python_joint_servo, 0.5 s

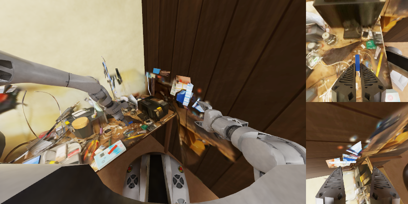R joints -126 10 9 -167 97 -12 -55, 187 -253 257, 94 0 -35, -35 1 -94, 119. L joints -34 58 141 -103 -85 39 -14, 289 235 62, 25 -27 -93, -75 -66 -1, 17. Base. Camera -235 25 573, 87 0 -50, 0 -100 0
right.servo_j([-2.206, 0.181, 0.160, -2.919, 1.695, -0.201, -0.966])
right.gripper.move(0.119)
left.servo_j([-0.588, 1.007, 2.455, -1.802, -1.475, 0.676, -0.236])
left.gripper.move(0.017)
base.move(0.000, 0.000, 0.000)

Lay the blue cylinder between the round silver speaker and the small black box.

left.servo_j([-0.433, 0.737, 2.356, -1.361, -1.586, 0.707, -0.334])
left.gripper.move(0.011)
